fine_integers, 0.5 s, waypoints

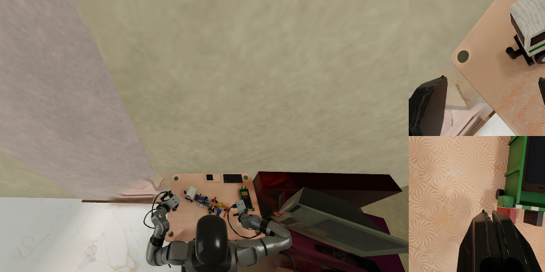R 237 -202 50, 50 -4 -86, 22 -96 17, 3. L 275 216 176, 77 -27 -57, -58 -66 -47, 71. Camera -55 50 1145, 64 0 -77, 2 -100 2
23730,-20220,4979,29011,3993,7776,259,27505,21636,17552,-23788,12296,-13789,7053

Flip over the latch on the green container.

23695,-22733,4670,28898,4241,7810,168,27500,21644,17544,-23784,12291,-13801,7140
